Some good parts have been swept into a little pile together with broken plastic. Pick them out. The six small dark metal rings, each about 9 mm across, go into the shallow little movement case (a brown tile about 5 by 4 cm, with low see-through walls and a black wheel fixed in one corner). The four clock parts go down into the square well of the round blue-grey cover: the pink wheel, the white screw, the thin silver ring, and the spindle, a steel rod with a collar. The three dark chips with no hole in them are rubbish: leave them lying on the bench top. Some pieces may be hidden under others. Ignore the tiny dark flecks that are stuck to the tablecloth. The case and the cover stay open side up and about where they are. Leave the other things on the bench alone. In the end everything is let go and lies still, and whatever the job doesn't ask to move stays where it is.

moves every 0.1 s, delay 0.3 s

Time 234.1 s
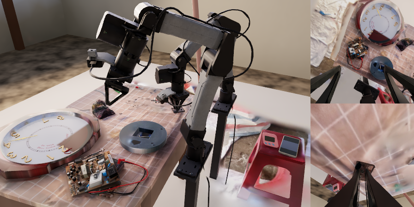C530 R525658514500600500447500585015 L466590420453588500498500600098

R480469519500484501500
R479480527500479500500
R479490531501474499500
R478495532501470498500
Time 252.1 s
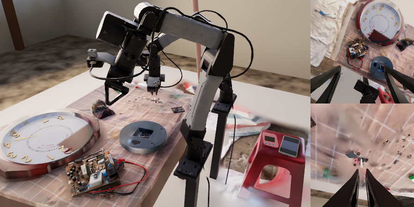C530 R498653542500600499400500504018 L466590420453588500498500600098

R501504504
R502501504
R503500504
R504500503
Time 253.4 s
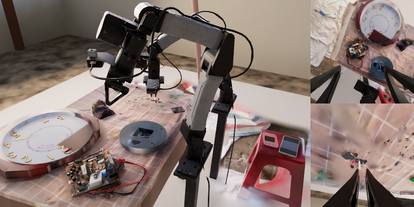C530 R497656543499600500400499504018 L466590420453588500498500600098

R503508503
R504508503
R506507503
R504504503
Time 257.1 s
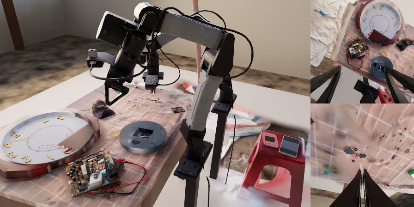C530 R496650543501600500400501510008 L466590420453588500498500600098

R491485456497521504500
R491488453496522503500
R491490451496523502500
R491493453496523502500
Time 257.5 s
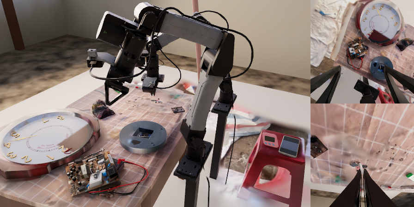C530 R496648530501600500403501523008 L466590420453588500498500600098

R491495453496523501500
R492494453496523501500
R490493454496522502500
R491493452496523502500
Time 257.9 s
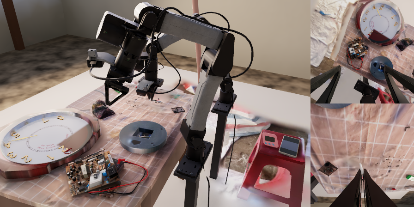C530 R493647516498600499408499540008 L466590420453588500498500600098

R492493452496523501500
R492494453496522501500
R492494453496523501500
R493494453496523501500
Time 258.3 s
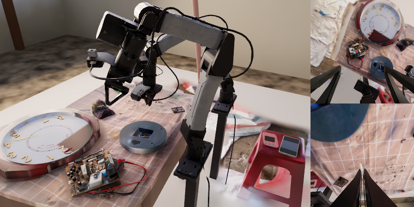C530 R491647503496600498417498556008 L466590420453588500498500600098

R493493454496522501500
R493493453496522501500
R493494454496522501500
R494494456497522501500
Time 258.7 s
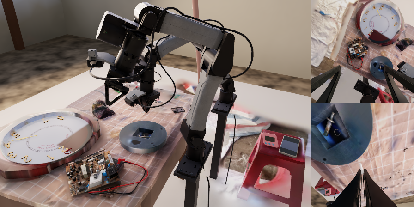C530 R488647488495600497430499571008 L466590420453588500498500600098

R496498462497518501500
R497501470498514500500
R498503477499510500500
R497501483499507501500
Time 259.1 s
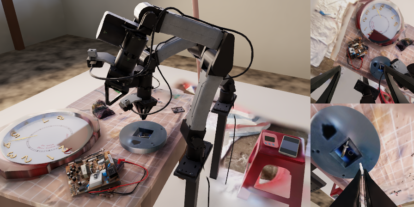C530 R486646474492600495444500583008 L466590420453588500498500600098

R498502488499504501500
R499503490499503502500
R497504491
R497506491
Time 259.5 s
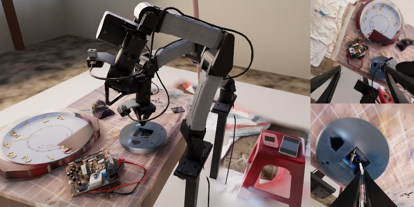C530 R486649468493600495451501587008 L466590420453588500498500600098

R497509492
R498510492
R497509492
R497506492
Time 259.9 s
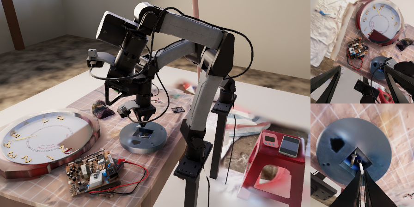C530 R486650467493600495453501588008 L466590420453588500498500600098

R497504493
R497502493
R498502494
R498501494
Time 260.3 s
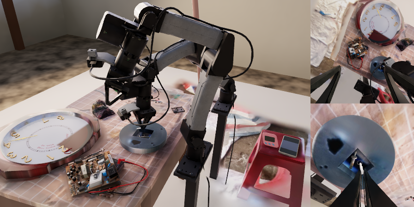C530 R486652467493600495453501588008 L466590420453588500498500600098

R498501494
R498501494
R498500494
R498501494
R498501494
R498501494
R498501494
R498501494
R498501494
R498501494
R498501495
R499501497
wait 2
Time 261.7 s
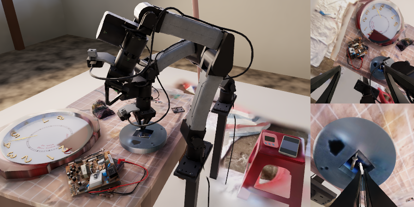C530 R485653466492600494453501588008 L466590420453588500498500600098

hold
hold
R499504502500498500500
R498508504500497500500
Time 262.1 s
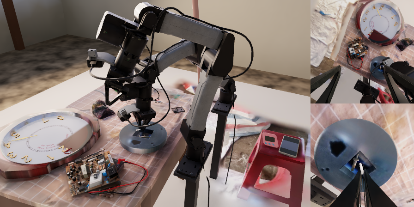C530 R485653465492599494453501588008 L466590420453588500498500600098

R498512504
R498512502
R497507500
R496503499
R496499499499498501514
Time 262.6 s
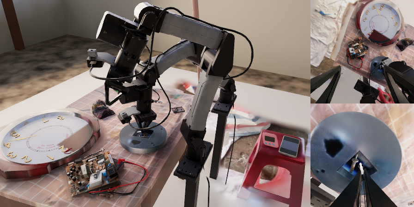C530 R486656466493600495452501588008 L466590420453588500498500600098

R497499500499498501508
R498499500
R498499500
R498499501
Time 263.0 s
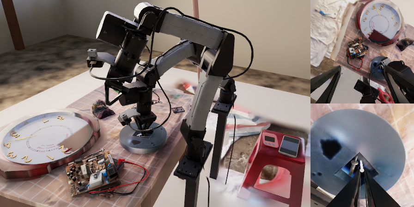C530 R486658466492600495452501588015 L466590420453588500498500600098

R499499501
R499499501
R499487501
R499475501
R500464506
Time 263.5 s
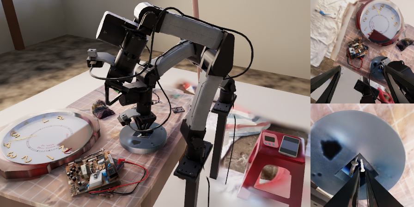C530 R485658466492599494452501587016 L466590420453588500498500600098

R501457511500497500500
R507467527501494499500
R510473540501491499500
R510477545500491500500
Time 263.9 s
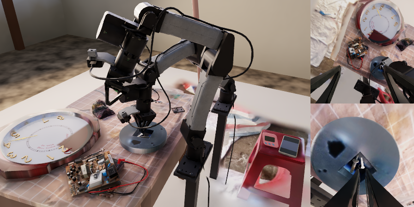C530 R485654466492600494451501587016 L466590420453588500498500600098

R507478544498490502500
R504480540497488504500
R505482540497487504500
R501482529497488505500
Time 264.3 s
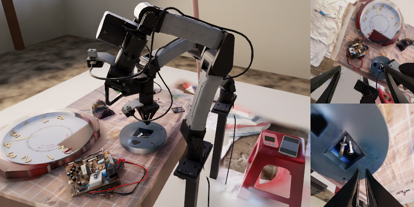C530 R490651478498600498447500585016 L466590420453588500498500600098

R501483529497488505500
R503484531497487504500
R507486539497487503500
R503484532497489503500
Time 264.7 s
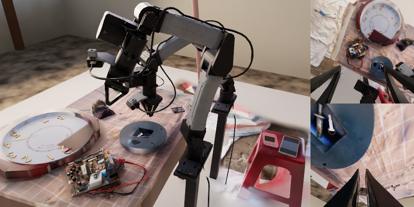C530 R493651491498600499440500580016 L466590420453588500498500600098

R503484531497489504500
R505485531497487504500
R509487538498486503500
R505486532497489503500
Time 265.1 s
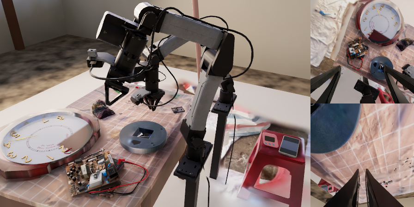C530 R495651503499600500433500574016 L466590420453588500498500600098

R504487532498489503500
R506488532498487503500
R510489539498486502500
R508488532498488503500
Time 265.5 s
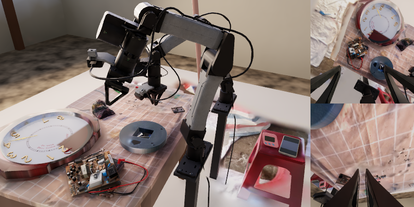C530 R498650514500600500427500568016 L466590420453588500498500600098

R507487532498488503500
R508489533499487503500
R509490537499487502500
R507489530499489502500
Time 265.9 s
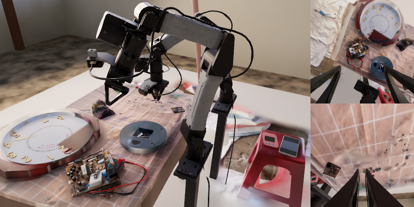C530 R501651526501600500422501562016 L466590420453588500498500600098

R504492524499489503500
R504496519500489502500
R504497518500491502500
R502496516500493503500
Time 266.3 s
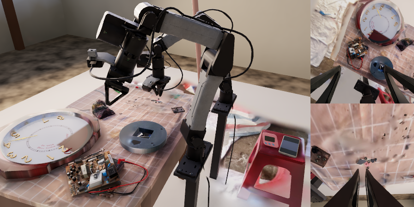C530 R503651537502600500417502556016 L466590420453588500498500600098

R500498511499494503500
R499500506499495502500
R498500504499496502500
R498502504499497502500
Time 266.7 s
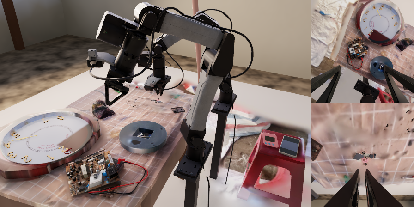C530 R505653541502600500413502550016 L466590420453588500498500600098

R499504504
R500506504
R499506504499498500500
R500504503
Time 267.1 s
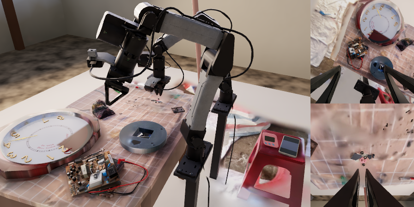C530 R504654542500600500412500547016 L466590420453588500498500600098

R501502503
R502500502
R503499502
R503499502
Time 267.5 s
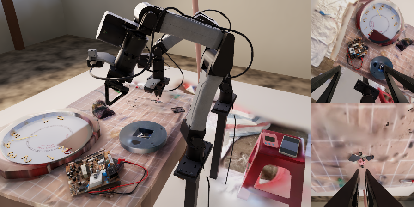C530 R503656543500600500411499546016 L466590420453588500498500600098

R503499502
R503499502
R503499502
R503499502
R503499501
R503499500
R503499499
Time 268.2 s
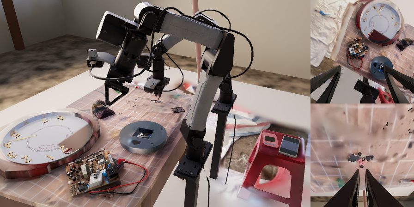C530 R503656543499600500411499546016 L466590420453588500498500600098

R503499499
R503499499
R502498499
R501498499
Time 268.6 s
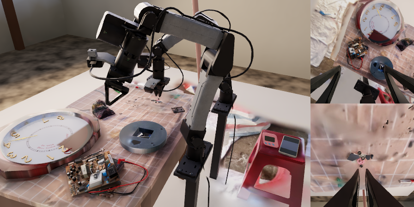C530 R503656544499600500411499545016 L466590420453588500498500600098

R500498499
R499498499
R499498499
R499498499
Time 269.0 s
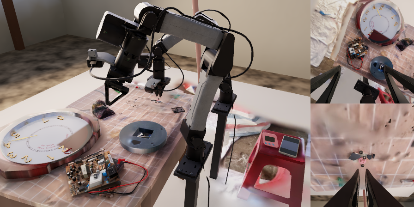C530 R504656544501600500411501545016 L466590420453588500498500600098

hold
R499498499
R499498499
R499498499
R499498499
R497502500
R496506501
R496508501500500502500
R495510501
R497512501
R496511501
R497513501500500500500
R497511501
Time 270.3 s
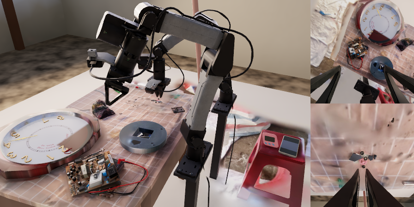C530 R504657543500600499411501545016 L466590420453588500498500600098

R496509501
R496506501
R496505501
R497505501
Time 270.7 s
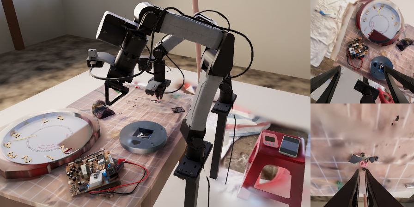C530 R504659543501600499411501545016 L466590420453588500498500600098

R497505501
R497505501
R497505501
R497505501
R497505501
R498504501
R499502501
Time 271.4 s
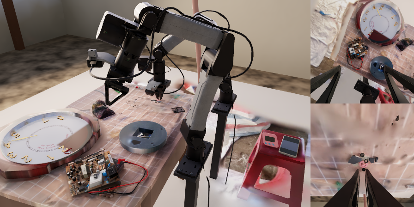C530 R504660543500600499411501545016 L466590420453588500498500600098

hold
hold
R499500501500500500495
R499500501500500500495
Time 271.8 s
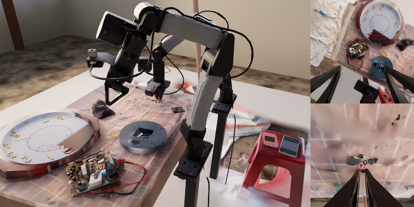C530 R504661544501600499411501545016 L466590420453588500498500600098

R499501500500500500495
R499500500500500500495
R500500500500500500495
R500500500500500500495
R500501500500500500495
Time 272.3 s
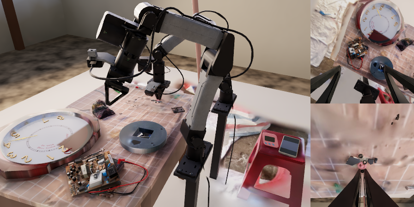C530 R503661544500600499411500545009 L466590420453588500498500600098

R500500500500500500495
R500488500500500500508
R500475500
R504465496
R506456493
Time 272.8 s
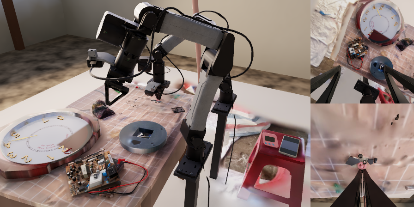C530 R503661544500600499411500545007 L466590420453588500498500600098

R518462484501501502500
R528472476501503501500
R530483474500503500500
R534491473500504499500
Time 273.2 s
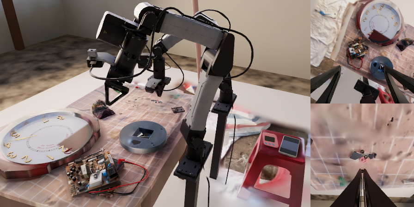C530 R505655543501600499411501545007 L466590420453588500498500600098

R533494474500505500500
R533493473501506501500
R531492470501506502500
R528492473500506503500
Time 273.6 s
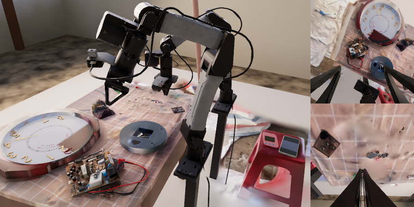C530 R514651536502600499411502546007 L466590420453588500498500600098

R526493476500507502500
R520498481500507502500
R514503484500506502500
R511506487500505502500
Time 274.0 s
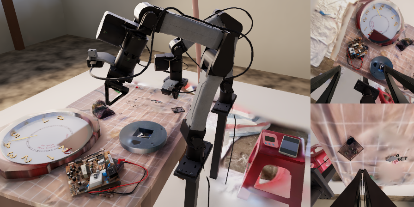C530 R525650526502600500412502547007 L466590420453588500498500600098

R505503490500504503500
R498501492500504504500
R494501494499503505500
R494503496499502504500
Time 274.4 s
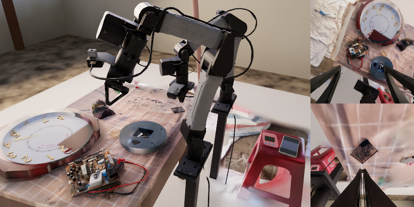C530 R531653522504600500414503550007 L466590420453588500498500600098

R495505496500502504500
R495506496500501503500
R495507496
R495505497
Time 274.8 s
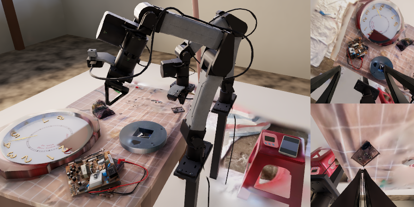C530 R531654521502600500415502552007 L466590420453588500498500600098

R496502497
R496499497
R497499497
R498498497
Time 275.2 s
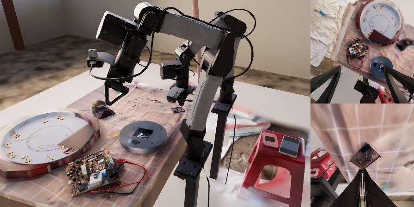C530 R530657520502600500415502552007 L466590420453588500498500600098

R498498497
R498498498
R498498498
R498498498
R498499498
R498498498
R498499498
R498499498
R498499499
R498498499
R498498499
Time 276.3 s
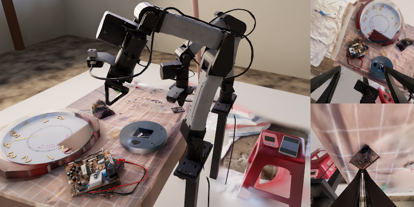C530 R530657520501600500415501553007 L466590420453588500498500600098

R498499499
R498498499
R499498499
R499498499
R498499499
R498499499
R498498499
R498498499
R499498499
R498502498
R498506497
R498506497
R499504498
R498501498500501501514
R498500499500501502507
R498500499
hold
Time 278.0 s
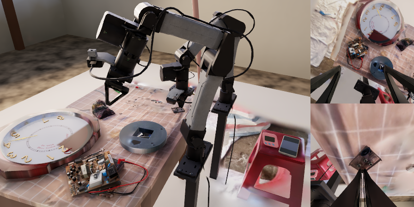C530 R530658519501600500415501553010 L466590420453588500498500600098

R498499499
R499499499
hold
R499487499
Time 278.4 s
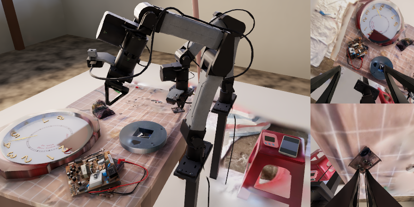C530 R530659519501600500415501553015 L466590420453588500498500600098

R499476499
R491468505500499501508
R481462510500499502508
R473471518500497501505
R470483525501496499500
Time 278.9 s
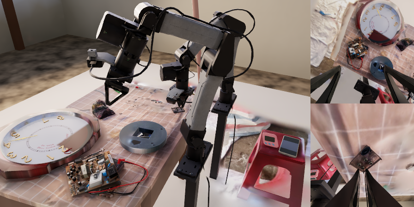C530 R530657519501600500415501553016 L466590420453588500498500600098

R470494528501495497500
R480497520501494497500
R477494519501494499500
R473492520501493500500
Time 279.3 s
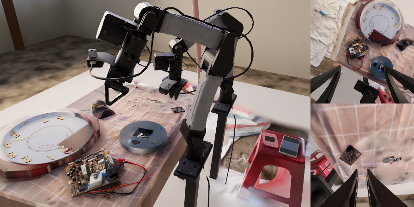C530 R520649525499600499416499554022 L466590420453588500498500600098

R466493525500494500500
R473495521501495500500
R480499518501495500500
R485501514501494499500
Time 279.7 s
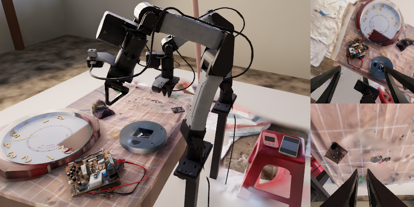C530 R512649531500600499414500551022 L466590420453588500498500600098

R485502515501495499500
R487502514501496500500
R492503510
R495504506
